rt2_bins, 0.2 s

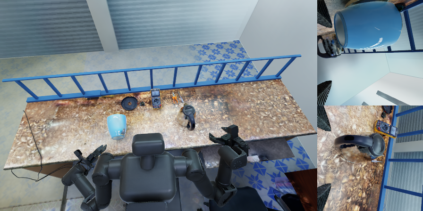R 266 -449 257, 75 30 -60, 37 -93 0, 95. L 242 319 124, 68 -70 21, -33 -4 94, 95. Camera -157 -43 1292, 52 -3 -85, -4 -100 0

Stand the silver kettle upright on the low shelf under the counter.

0 128 128 128 128 128 128 0 128 128 128 128 128 128 10
